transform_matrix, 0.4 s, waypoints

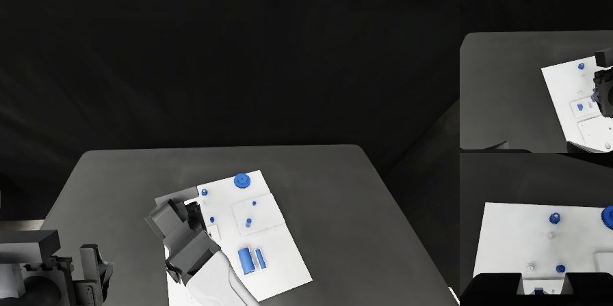R 452 71 79, 66 7 -75, 22 -97 10, 8. L 341 243 228, 76 -2 -65, -3 -100 0, 74. Camera 269 -7 642, 63 -4 -77, -6 -100 1
right matrix: 0.720 0.222 0.657 0.452 0.234 -0.970 0.071 0.071 0.653 0.102 -0.750 0.079; gripper: 0.008
left matrix: 0.652 -0.032 0.758 0.341 -0.024 -0.999 -0.022 0.243 0.758 -0.004 -0.652 0.228; gripper: 0.074

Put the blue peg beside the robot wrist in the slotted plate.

right matrix: 0.742 0.227 0.631 0.452 0.244 -0.968 0.061 0.070 0.624 0.109 -0.774 0.073; gripper: 0.000
left matrix: 0.652 -0.030 0.758 0.341 -0.024 -1.000 -0.020 0.243 0.758 -0.005 -0.652 0.228
